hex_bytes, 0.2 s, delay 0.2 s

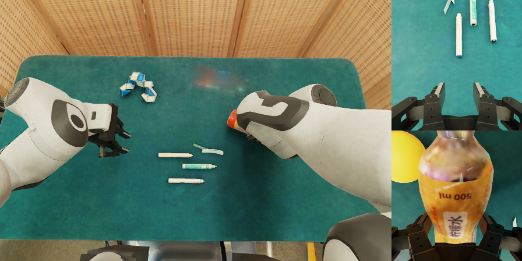R 214 782 316, -21 96 17, -57 2 -82, 62. L -211 721 245, 40 92 0, -1 0 -100, 38. Camera 858, 1 93 37, 100 -1 0

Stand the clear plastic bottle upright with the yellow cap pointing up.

7D87EE7808339DB790BD38008008008008008008DF
